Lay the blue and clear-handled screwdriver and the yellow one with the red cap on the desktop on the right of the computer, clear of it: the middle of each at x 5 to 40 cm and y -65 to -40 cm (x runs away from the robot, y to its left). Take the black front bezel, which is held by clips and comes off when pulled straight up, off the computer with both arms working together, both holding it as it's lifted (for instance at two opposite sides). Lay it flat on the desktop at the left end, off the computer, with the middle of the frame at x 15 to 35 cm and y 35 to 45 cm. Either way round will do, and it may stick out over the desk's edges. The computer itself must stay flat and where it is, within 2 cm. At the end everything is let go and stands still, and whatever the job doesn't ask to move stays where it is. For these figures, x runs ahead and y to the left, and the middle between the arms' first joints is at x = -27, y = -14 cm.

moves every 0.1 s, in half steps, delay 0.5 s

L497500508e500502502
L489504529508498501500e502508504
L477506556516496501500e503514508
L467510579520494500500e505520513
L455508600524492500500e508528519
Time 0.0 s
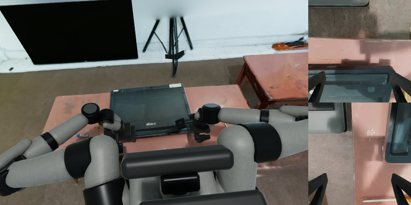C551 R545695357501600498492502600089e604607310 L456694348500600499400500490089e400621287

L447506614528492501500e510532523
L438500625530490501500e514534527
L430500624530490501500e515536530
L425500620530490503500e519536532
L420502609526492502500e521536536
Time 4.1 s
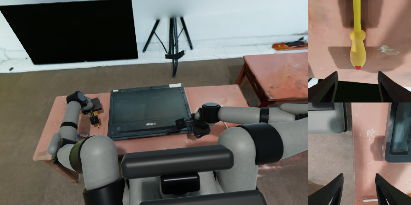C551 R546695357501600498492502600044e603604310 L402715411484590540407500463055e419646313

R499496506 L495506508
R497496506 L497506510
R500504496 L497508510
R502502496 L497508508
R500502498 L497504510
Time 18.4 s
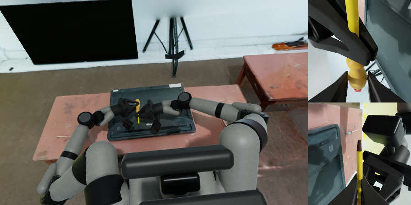C551 R471679373406534491466406496003e580634334 L474678390579531552465594497046e413661286

L492496495
L485492489
R504492500 L474476481
R506484501 L470468477
R506484501 L474474480
R510466503e514488495 L484480482500502502493
R514450503e519478494 L488476483500502500493
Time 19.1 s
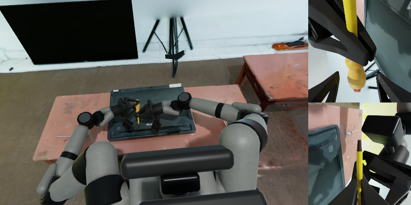C551 R471679373406534491466406496003e580634334 L472677390579531553465594497051e412660285

R511456507 L493482489
R508478505 L498496496
R504486500 L502502496
R504484498 L502502496
R504482500 L502502496
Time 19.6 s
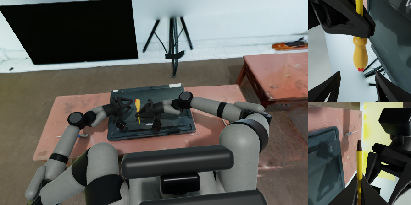C551 R472674372406534491466406497003e582632333 L466670386579530553466594497044e408656281

R502488500
R502492500
R500492500
R500492500
R500494500
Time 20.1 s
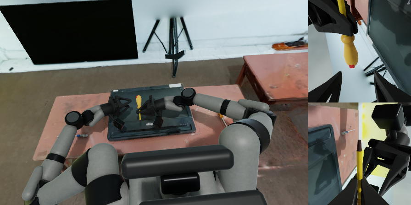C551 R473670373406534491466406497003e584629333 L465669386579531554465594498044e407654280

R500492500
R500494500
R500496502
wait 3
R507510507501500494498e500496500
R530536525502504480498e500490502
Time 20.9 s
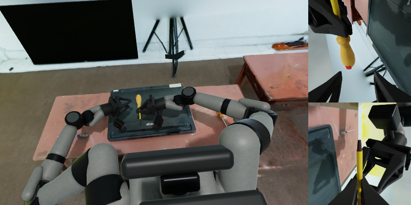C551 R473669373406534491466406496003e584628333 L465669386579531554465594498044e407654280

R562568550501510462498e502484502
R600596567501514446498e502478502
R639608579500516436498e504472500
R675604584499518428498e502468502
R702590579497520423498e502464500
R719566566495522425498e504464498
R722542549492522429498e504464496
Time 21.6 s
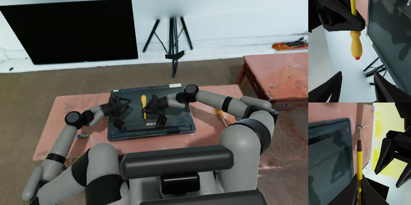C551 R484682381417556496444417497003e584625333 L465669385579531553465594498044e407654280

R710522531492520437498e504468496
R681504517493516447498e502472496
R636494505494514461498e502480496
R584494500494508475498e502488498
R534500497497502490498e500496500
